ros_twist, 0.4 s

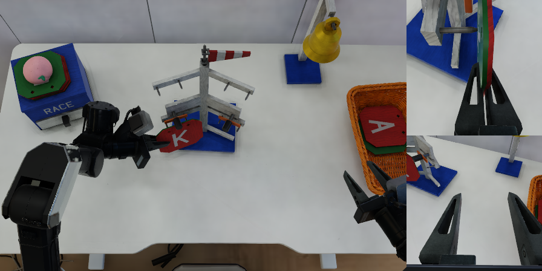R 259 -279 272, 90 36 -26, 37 -93 0, 50. L 395 116 88, 25 -83 -50, -93 -36 12, 6. Camera 39 25 1035, 36 0 -93, -1 -100 0

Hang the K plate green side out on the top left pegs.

right_twist: {linear: {x: 0.000, y: 0.000, z: 0.000}, angular: {x: 0.00, y: 0.00, z: 0.00}}
right_gripper: {position: 0.050}
left_twist: {linear: {x: -0.126, y: -0.038, z: 0.026}, angular: {x: -0.07, y: 0.82, z: 0.23}}
left_gripper: {position: 0.000}
